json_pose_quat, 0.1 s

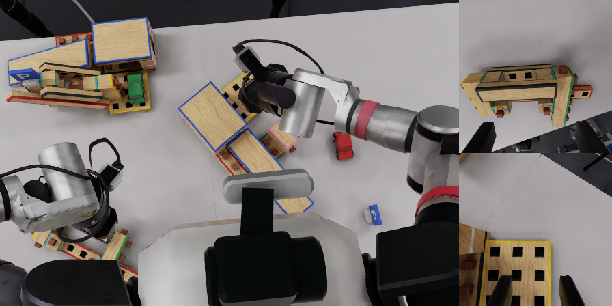R 410 -71 64, 42 28 -86, 57 -82 0, 44. L 137 300 144, -20 12 -97, -56 -83 1, 76. Camera 82 21 1224, 15 -2 -99, -10 -100 0
{"right": {"position": [0.410, -0.071, 0.064], "rotation": [0.076, -0.921, -0.288, -0.249], "gripper": 0.044}, "left": {"position": [0.137, 0.300, 0.144], "rotation": [0.030, -0.949, 0.290, 0.117], "gripper": 0.076}}

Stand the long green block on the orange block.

{"right": {"position": [0.412, -0.070, 0.067], "rotation": [0.077, -0.921, -0.287, -0.252], "gripper": 0.042}, "left": {"position": [0.098, 0.295, 0.123], "rotation": [0.038, -0.950, 0.276, 0.143], "gripper": 0.088}}
